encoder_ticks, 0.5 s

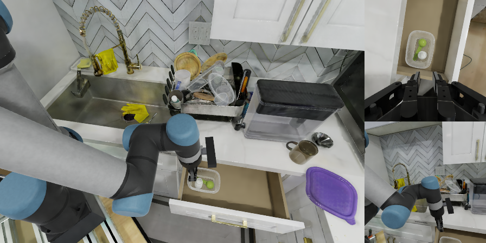R joints -225 -82 129 -146 -86 -3, 433 -217 73, 15 -5 -99, -66 -75 -6, 24. Camera 227 -385 678, 42 47 -77, 75 -66 0
-513,1119,3521,384,1073,2010,24

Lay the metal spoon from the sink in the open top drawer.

-298,1085,3540,401,1061,1977,24
